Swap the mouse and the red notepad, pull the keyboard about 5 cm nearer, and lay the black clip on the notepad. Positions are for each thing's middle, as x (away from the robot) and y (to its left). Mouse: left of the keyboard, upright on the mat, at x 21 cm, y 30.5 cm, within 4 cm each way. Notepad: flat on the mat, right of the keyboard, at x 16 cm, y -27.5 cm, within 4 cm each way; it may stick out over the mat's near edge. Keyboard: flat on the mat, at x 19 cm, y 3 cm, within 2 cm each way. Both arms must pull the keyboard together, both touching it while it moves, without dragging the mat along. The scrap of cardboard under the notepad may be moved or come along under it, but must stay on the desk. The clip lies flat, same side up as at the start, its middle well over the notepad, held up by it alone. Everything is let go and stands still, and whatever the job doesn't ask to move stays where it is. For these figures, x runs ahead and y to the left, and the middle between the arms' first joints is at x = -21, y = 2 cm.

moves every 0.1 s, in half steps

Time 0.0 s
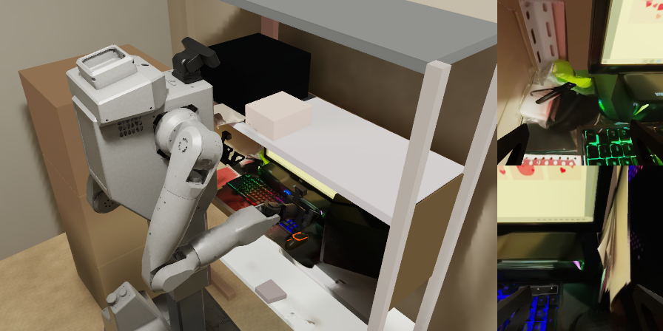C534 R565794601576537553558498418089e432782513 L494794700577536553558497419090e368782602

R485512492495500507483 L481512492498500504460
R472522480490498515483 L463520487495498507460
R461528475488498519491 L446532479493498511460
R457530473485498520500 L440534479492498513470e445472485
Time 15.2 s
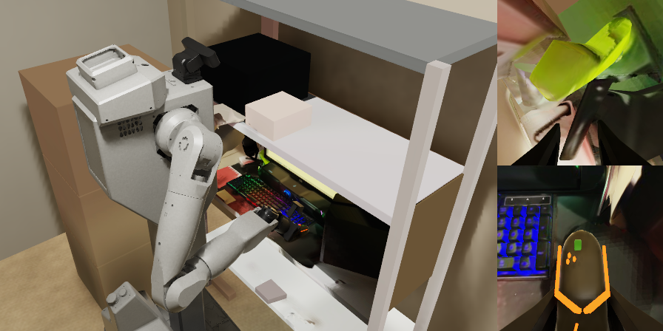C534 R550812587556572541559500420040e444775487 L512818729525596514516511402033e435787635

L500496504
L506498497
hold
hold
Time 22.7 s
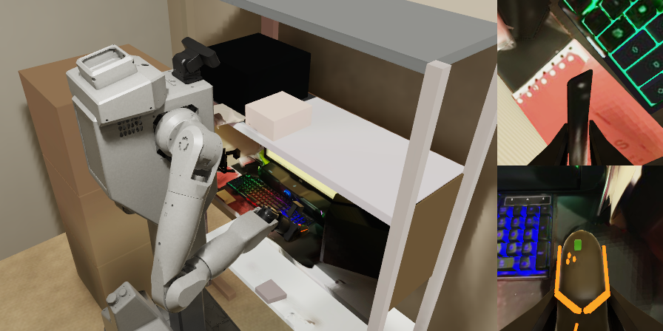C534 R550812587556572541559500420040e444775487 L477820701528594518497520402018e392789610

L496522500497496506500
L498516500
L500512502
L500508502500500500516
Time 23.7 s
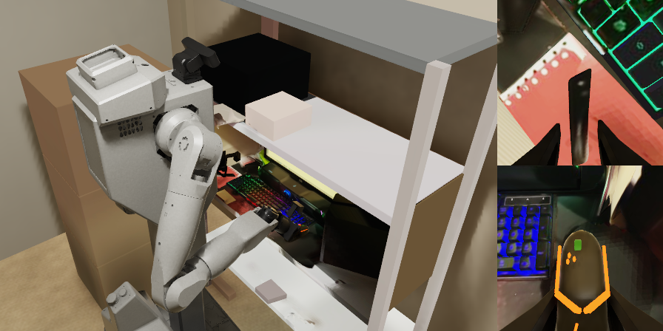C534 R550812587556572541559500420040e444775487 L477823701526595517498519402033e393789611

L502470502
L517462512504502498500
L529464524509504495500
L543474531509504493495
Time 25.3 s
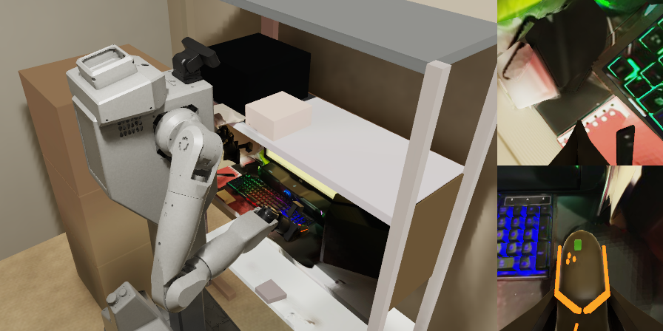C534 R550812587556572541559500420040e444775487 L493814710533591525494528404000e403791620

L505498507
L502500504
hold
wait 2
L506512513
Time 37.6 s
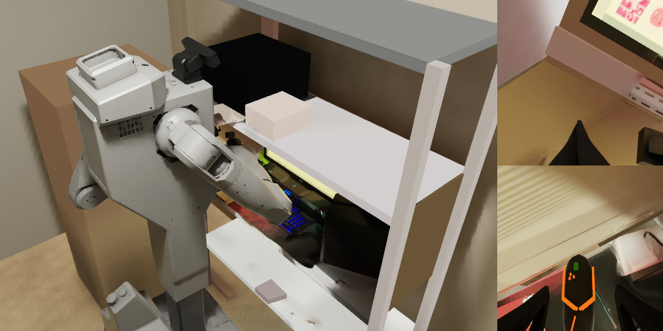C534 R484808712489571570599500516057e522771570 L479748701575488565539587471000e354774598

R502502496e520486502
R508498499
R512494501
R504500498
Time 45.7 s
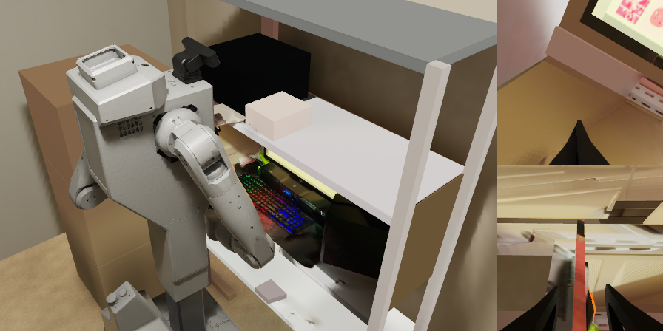C534 R453825676480500598500400500040e506784531 L479748701575488565539587471000e354774598

R500500500500500500460
R500500500500500500476
R500498500500500500493
R500498500500500500493
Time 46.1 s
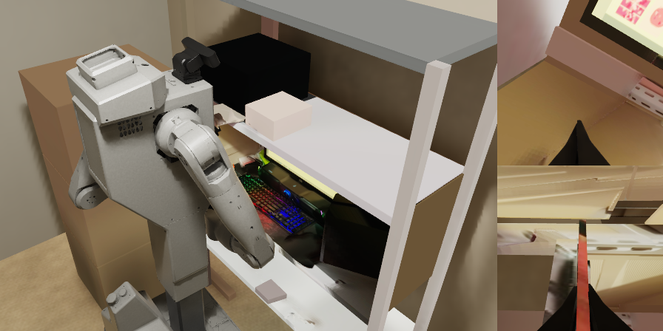C534 R453826676480501598500400500008e506784531 L479748701575488565539587471000e354774598

R502500500500500500493
R502490498
R502478498
R509454493
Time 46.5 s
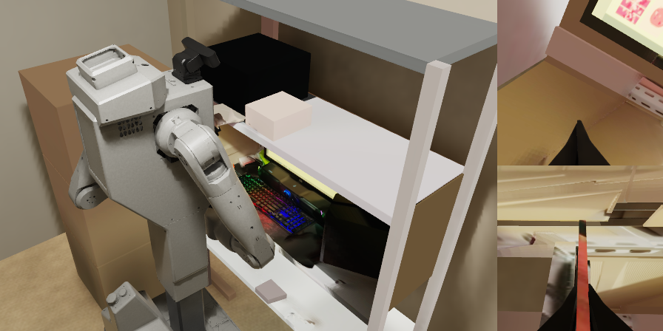C534 R452825676480502598500400502008e506784531 L479748701575488565539587471000e354774598

R518438484
R534446472e524484455
R545462461e523482446
R549484446
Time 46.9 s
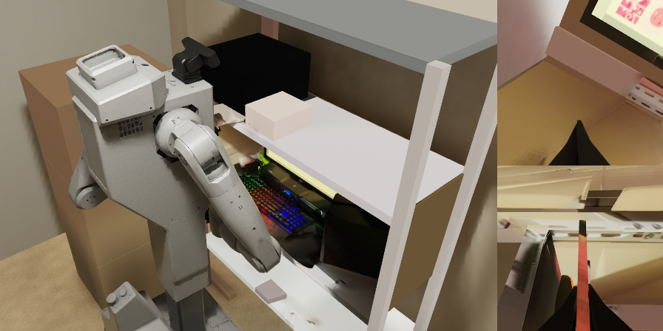C534 R458814671480501598500400501008e511780523 L479748701575488565539587471000e354774598

R544496435
R546498433
R531496457
R533492460
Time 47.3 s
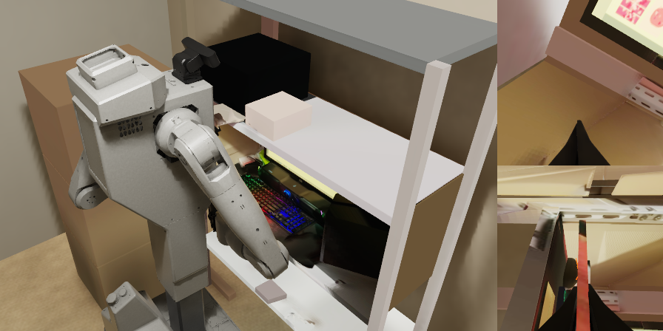C534 R465816659480503598500400503008e516775512 L479748701575488565539587471000e354774598

R538488454
R545482443
R542498455
R540500454500504498493
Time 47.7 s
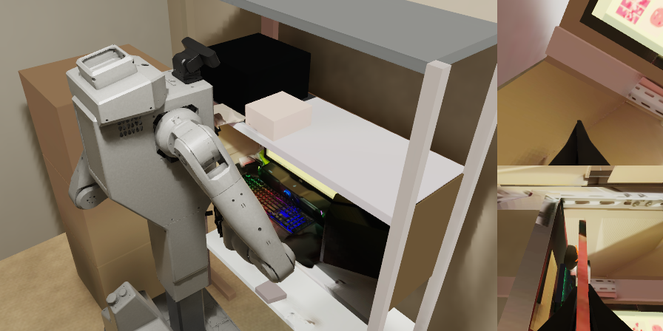C534 R472815651480502598499400502008e520771505 L479748701575488565539587471000e354774598

R540490452
R545486443
R540496456
R542500457500504498493e503474456
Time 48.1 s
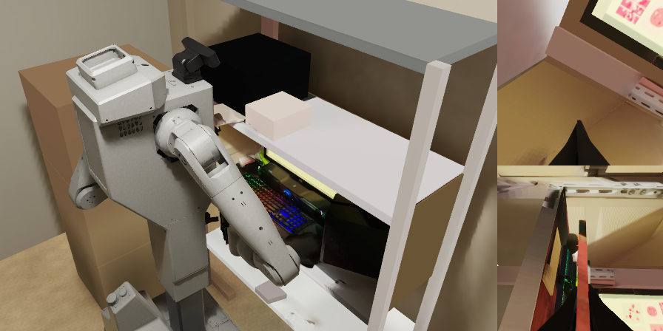C534 R480815641482503598499400503008e522764495 L479748701575488565539587471000e354774598

R542490453e500472454
R545488443504504500493
R530500453
R534502454
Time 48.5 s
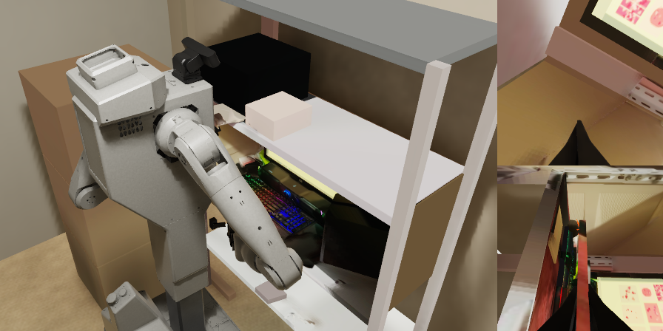C534 R487815632484503599500400502008e523759488 L479748701575488565539587471000e354774598

R540490452504502500493
R549488446504504500493
R541496459
R539498458500504498493
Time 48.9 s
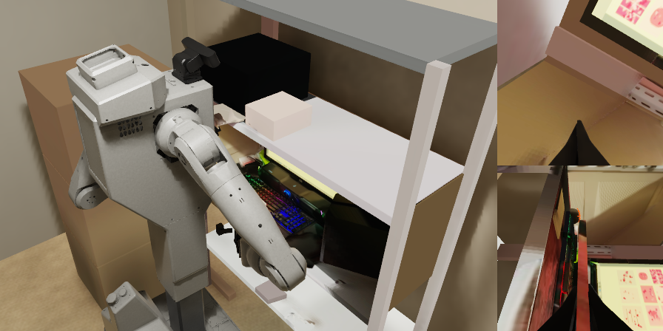C534 R494815623486502599500400502008e525753482 L479748701575488565539587471000e354774598

R540490454
R549490444502504500493
R542498455
R540498456
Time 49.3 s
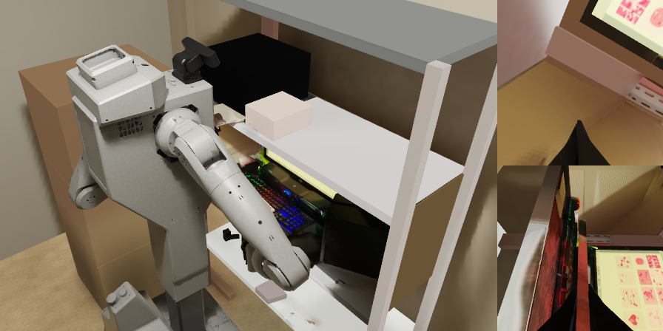C534 R503814614488502599500400502008e526746475 L479748701575488565539587471000e354774598

R540492454504504498493
R549492444504506498493e492464463
R540498456e492474469
R534504452498504500493
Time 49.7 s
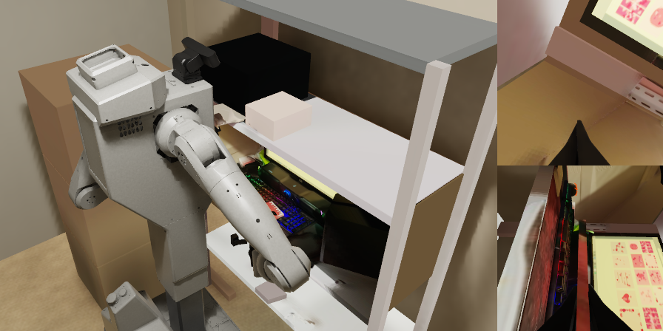C534 R511814605492501600499400501008e525741470 L479748701575488565539587471000e354774598

R533502448500504502493
R545494443
R540498456500504498493
R544500457498508498493
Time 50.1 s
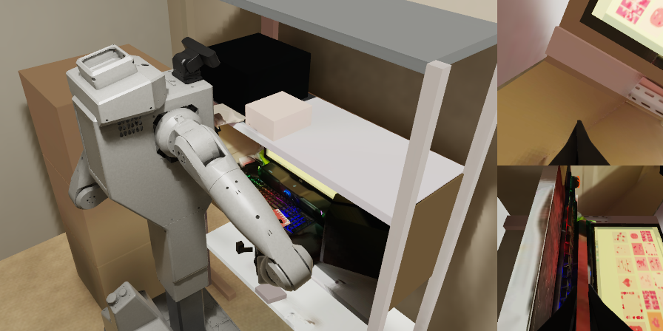C534 R517814596494502600500400502008e526735466 L479748701575488565539587471000e354774598

R544496453502508500493
R549496444502508498493e487472472
R538502456500506498493e487480476
R534504450500508500493
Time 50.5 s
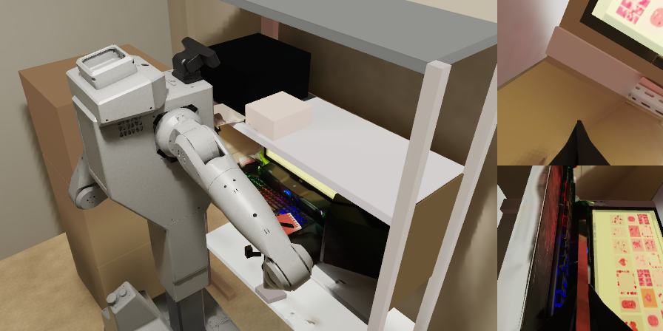C534 R526814588500500600499400500008e525731463 L479748701575488565539587471000e354774598

R531506441500508502493
R545504441500510500493
R554502438500512498493
R556500440500512498493
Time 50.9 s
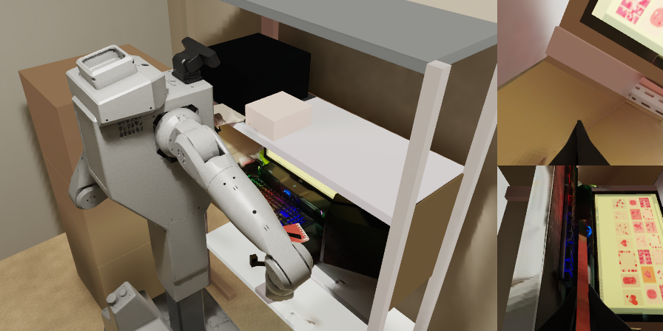C534 R533816577507501600501400501008e524727460 L479748701575488565539587471000e354774598

R535498460500506498493e488486484
R526504471500504498493e483498488
R518516468500504500493
R501520474
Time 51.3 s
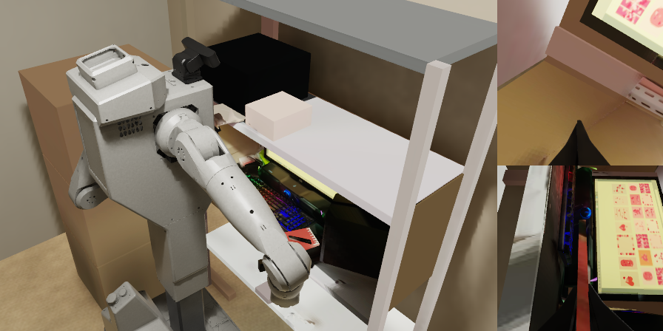C534 R540817570511501599499400502008e522726458 L479748701575488565539587471000e354774598

R502522484
R509516493504502500493
R511510495
R499516492
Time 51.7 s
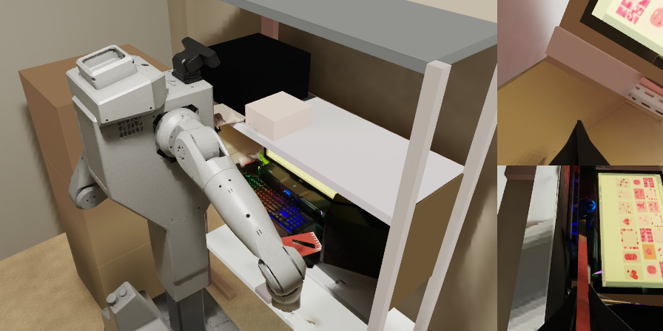C534 R543820569512500599498400501008e519729458 L479748701575488565539587471000e354774598

R485524488
R493518493
R500510498
R504504500
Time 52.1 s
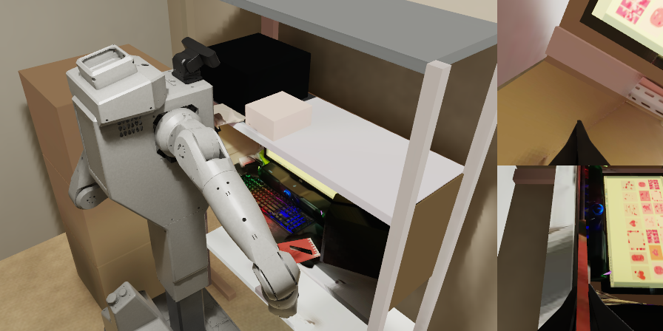C534 R541824567512502599500400502008e516732457 L479748701575488565539587471000e354774598

R502506498
R502508498
R500508498
R494504499
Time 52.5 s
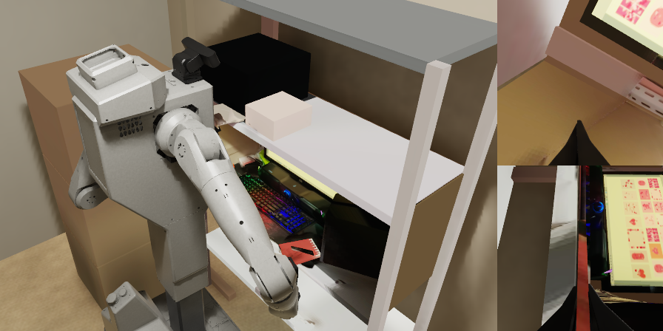C534 R543825567512501599500400501008e514734458 L479748701575488565539587471000e354774598

R496502500
hold
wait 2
R500500500500500500531
R500500500500500500531
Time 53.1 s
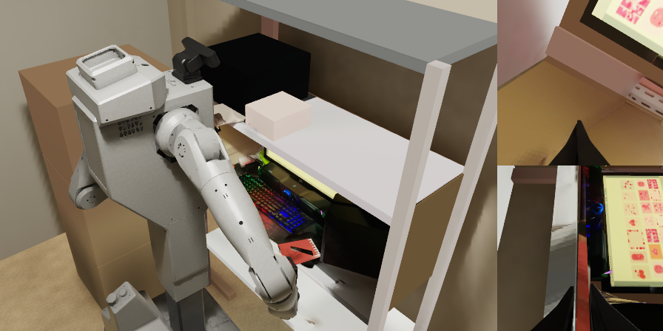C534 R542825567512500599500400500014e513735458 L479748701575488565539587471000e354774598

R500500500500500500524
R500500500500500500505
hold
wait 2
R477500489492506501500
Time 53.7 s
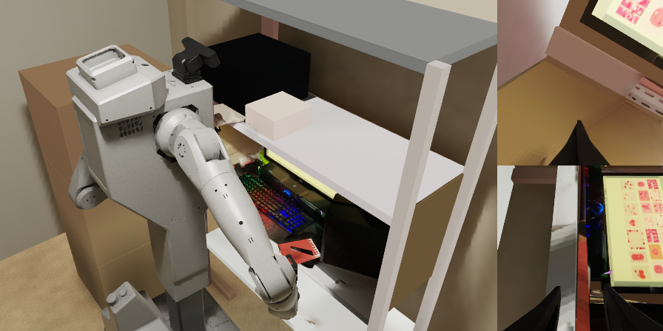C534 R542825567513501599500400501037e513734457 L479748701575488565539587471000e354774598

R456500481484512502500
R435500470479516506500
R432504462477516505500e484450468
R451490472483514510500e489454472
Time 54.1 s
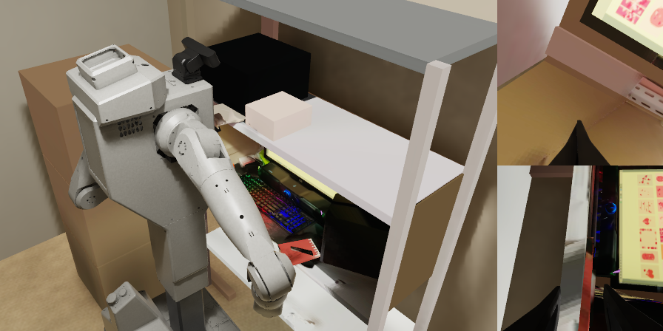C534 R532826563523513596504401513037e512726453 L479748701575488565539587471000e354774598

R464478480486512514500
R473452487491512523500
R493434495492514529500
R504448500496508518500
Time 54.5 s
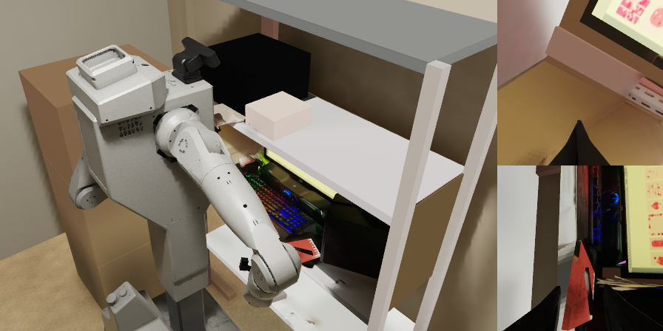C534 R528817561529523593522404517037e515715450 L479748701575488565539587471000e354774598

R506456503498506516500 L502520496490500501500
R506460503497514526500 L503538494480502502500
R505464511500516532500 L501558492469502502500
R514480514502516531500 L499568492465502504500
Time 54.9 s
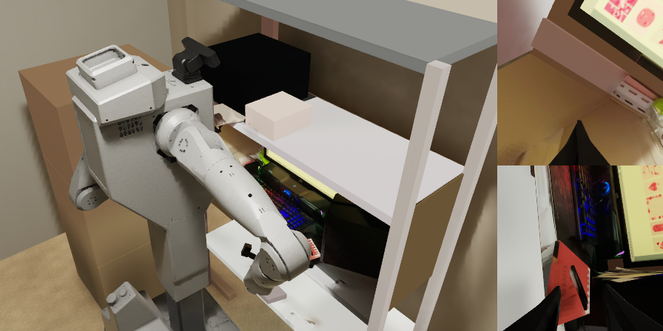C534 R530810562534529589540410515037e521707450 L479754700576497565538583459000e355774596

R524494515502520531500 L499576488461502503500
R522496521502520531500 L501572488461502503500
R521492525504518531500 L501570490463502504500e496498498
R525492523505520529500 L501570490464502502500e493498505
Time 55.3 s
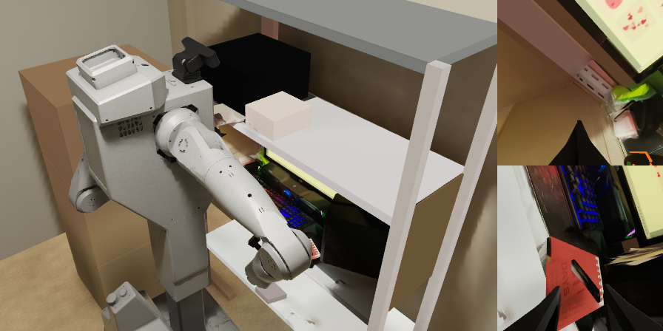C534 R534811565539536585559419507037e521707451 L480767698577513563537571440000e356773593

R523494525505520529500e492512497 L501572488463504504500
R521496527506520531500e490514497 L501572488463502506500
R513502524506522533463 L501568490465502504500
R503508523504520535463 L501568490466502502500e503506508
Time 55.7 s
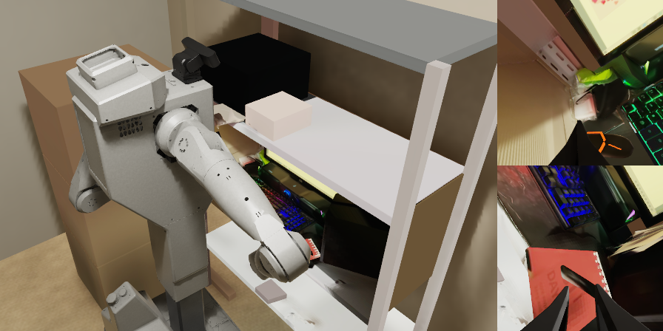C534 R540810570544543579576436493013e520710451 L480783694578533554533551421000e357774593

R510502531507520529478 L501568492464502502500e502508516
R519496539509522527500 L503568490463502504500
R517498544509524527500 L503568492465502504500
R513500546509522527500 L505566491466502502500
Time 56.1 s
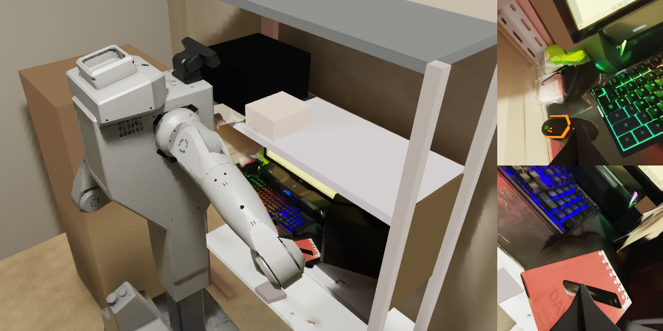C534 R543811575546548575585451479000e517716451 L480795692578545543531533411000e358775595

R511502546509522527500 L503566492464502502500
R513502546509524527500 L503568490463502504500e509512525
R512502548509524527500 L503560492468502502500e505512529
R510500550511522528500 L503554492471504503500
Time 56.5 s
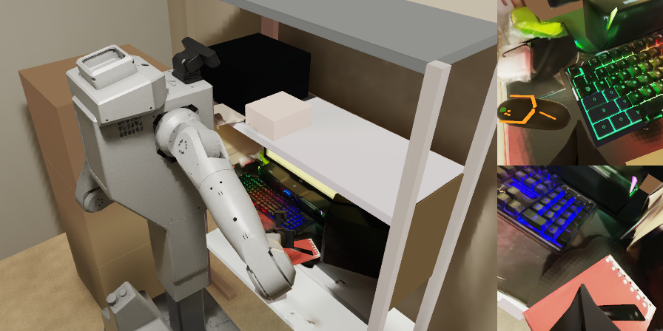C534 R545813584549554568587473460000e512728453 L481809690578557528529507405000e361777598

R506498533508514515500 L502532498484502502500
R508498531506514515500 L502516500492500501500
R511502529504516519500 L502510498494500499500
R508500531506514517500 L502510496492502499500
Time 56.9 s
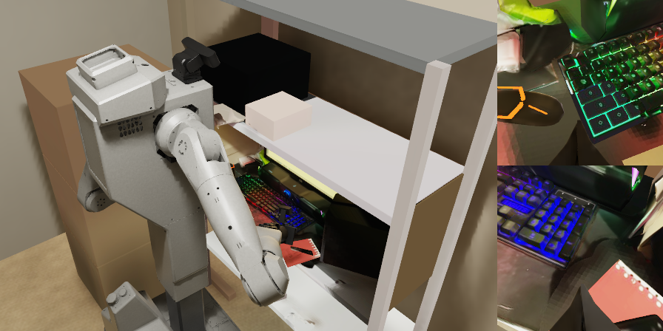C534 R546814589548558565586484451000e508736456 L481813689577559524529501404000e362778599

R509496529506512513500 L500508498e492500515
R508500521503510512500 Le488498515
R508502517503510510500e480532514
R508500517503508508500e480530514
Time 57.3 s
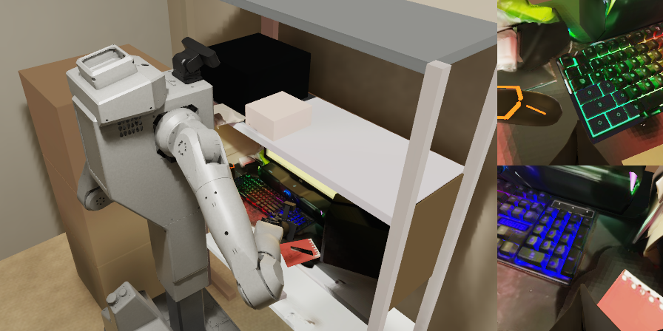C534 R549813594549560564582493443000e505743459 L481813689578559522528499404000e361778601

R502504514503508508500
R501506512503508510500
R502502514503508510500
R503500508502504504500
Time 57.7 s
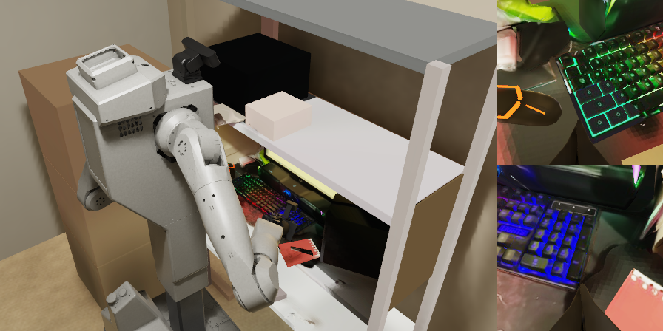C534 R548814597548562563580500439000e502747461 L481814689578559522528499404000e361779601

R505496505
hold
hold
R515516506 L505518507
R527534513 L510536513
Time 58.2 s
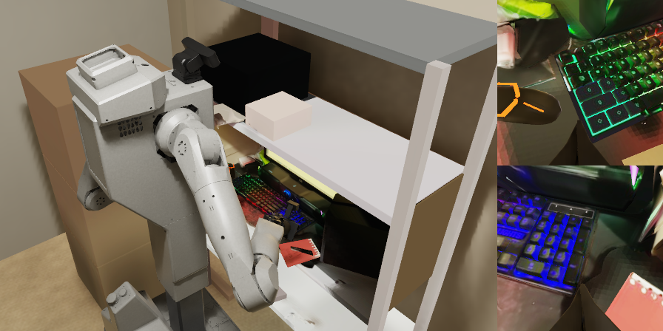C534 R550816597548562562579499439000e502749462 L481816689577560522528498404000e361779602

R529542514 L510544513
R516540514 L511536511
R505530511 L508526501
R497518512 L507516495
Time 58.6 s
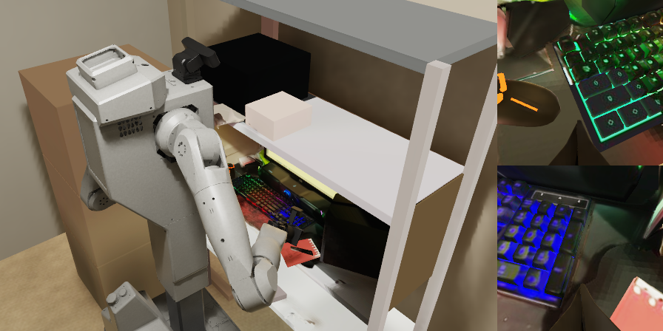C534 R553824598549562561579499439000e501754466 L483824690577560521528498404000e363780603

R488506519 L512506487
R485500524 L516500484
R480498530 L523498475
R476498531 L528496465
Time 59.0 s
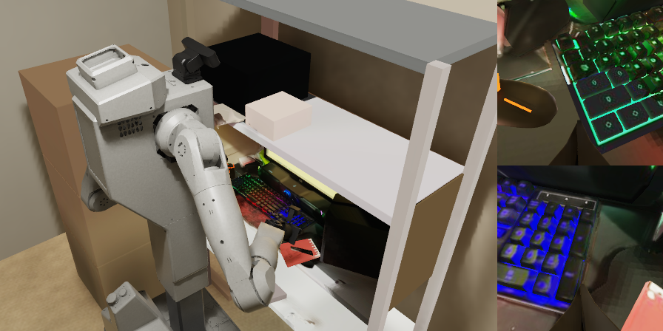C534 R552825601550562560578497438000e500756468 L483824690576560525530501405000e364780602

R470496535 L531496461e500500496
R463498536505494507500 L534494456495506495500e498500500
R458498531507492509500 L528494455493510493500
R454498529507492509500e481512506 L524494455491510493500
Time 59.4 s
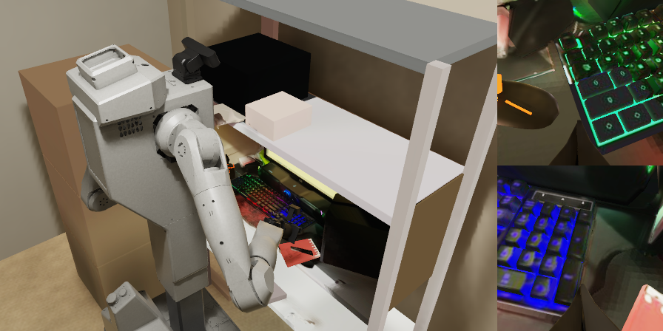C534 R554825601554562557576492435000e499758470 L484825691573561530534505406000e363780602

R447498524507490511500e478508499 L520494452491510493500
R441496521509490511500 L518492452491510493500
R432496514509490511500 L512492447491512491500
R424496509509490511500 L510492447491512491500e481488494
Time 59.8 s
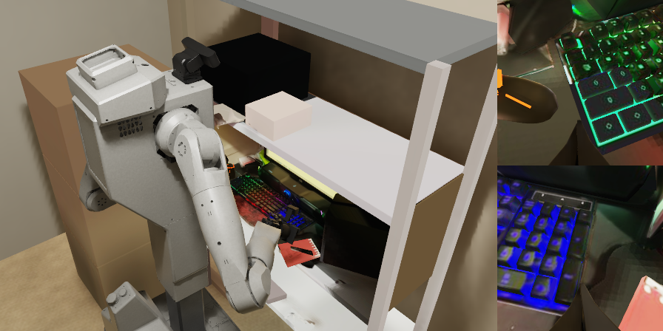C534 R551824600555562556575492435000e497758468 L482825690573561530534506406000e362779601

R421496506509488511500 L509494447491510493500
R421496506509488511500 L507494446491510493500
R432498514507488511500 L514492447489512493500
R434498516507490511500 L514492449489512493500
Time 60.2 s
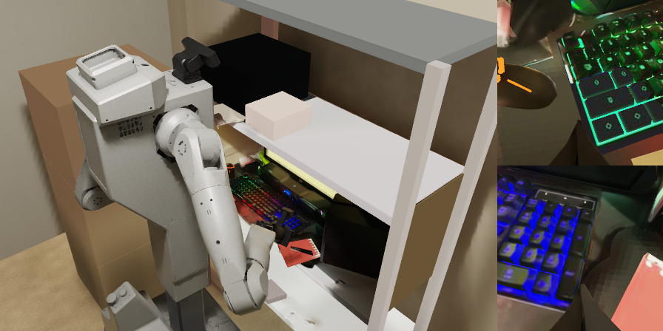C534 R546824597555562556575492435000e495756465 L480824688573561530534506406000e359777600

R434496516509488511500 L516492450489512491500
R432498514509488511500 L514492449489512491500
R439498519509488511500 L518494452489510493500
R441498519507488511500 L520494452489510493500
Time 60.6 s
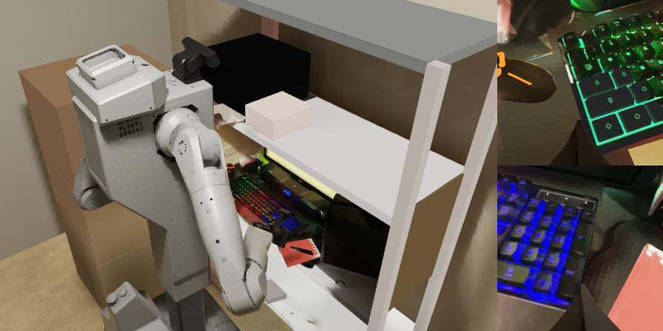C534 R544824595555561557575492435000e494754464 L478824687573561530534506406000e357776599

R437498519507488511500 L518494452489510493500e490494497
R436498516506488513500 L516494450489512491500e486492496
R439498519508490513500 L518494452491512493500
R443498521509490511500 L520494452491512493500
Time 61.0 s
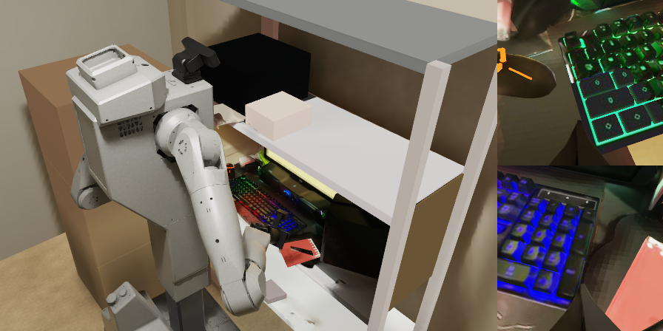C534 R542824594555561557575492435000e494753462 L477824687573561530534506406000e356775599

R443498521509488511500 L522494452489510493500
R447498524506488513500 L522494454489510493500
R449498524506488513500 L524494455489512493500
R450498526509488511500 L524494455491512493500
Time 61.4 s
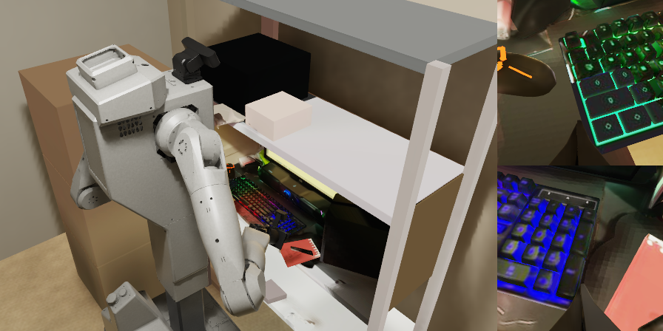C534 R541824593555561557575492435000e493753462 L477824686573561530534506406000e355775599

R450498526509488511500 L524494455491512493500
R450498526506488513500 L524494455489512493500
R450498526506488513500 L526492455489510493500
R450498526509488511500 L526494455489510493500
R450496526509490511500 L526494455489512491500
R450498526506488513500 L526494455491512491500
R450498526506488513500 L526494455491512493500
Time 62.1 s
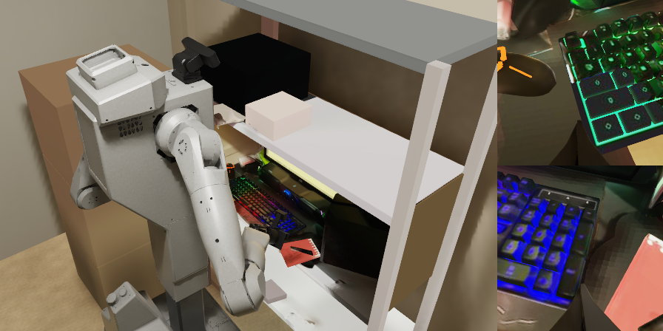C534 R541824593555561557575492435000e493753462 L477824686573561530534506406000e355775599

R450498526509488511500 L526494455489510493500
R452496526509490511500 L526494455489510493500
R460498513506488513500 L516494468489512493500
R469498502506488513500 L507494479489512493500
R481498492507490511500 L497494492491510493500
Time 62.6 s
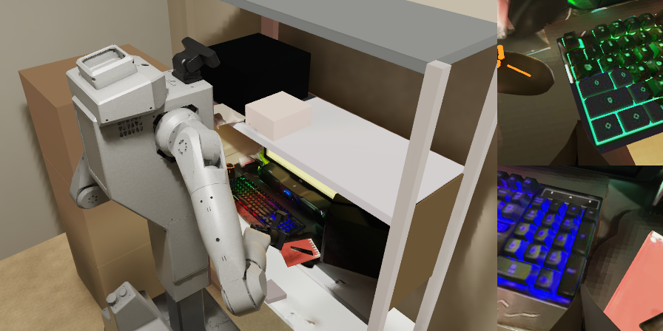C534 R540824593552562559577495436000e494751461 L476824686575561527532503405000e355775600

R494498481505492507500 L489494505495508493500
R498472484502496504500 L491468505498504496500
R502448486 L491446505
R486416486500498498540 L483416492500502500540
